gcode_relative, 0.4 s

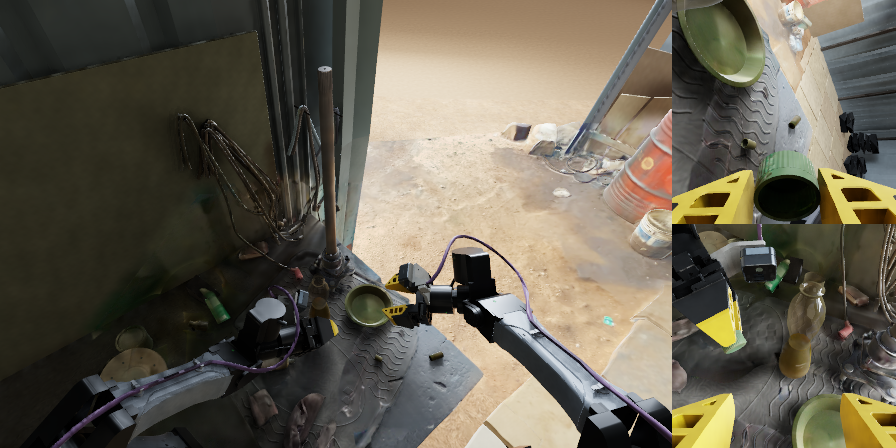R 298 -84 226, 19 91 -36, 98 -16 11, 50. L 259 43 141, 44 -80 -41, -10 -50 86, 27. Camera -95 25 867, 69 2 -73, 4 -100 2

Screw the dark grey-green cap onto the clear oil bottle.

T1 G91 G1 X1.2 Y43.3 Z-10.5 A6.4 B-12.3 C16.8 S49.7
T2 G91 G1 X19.6 Y-4.6 Z36.9 A-14.7 B-10.1 C-11.5 S0.0
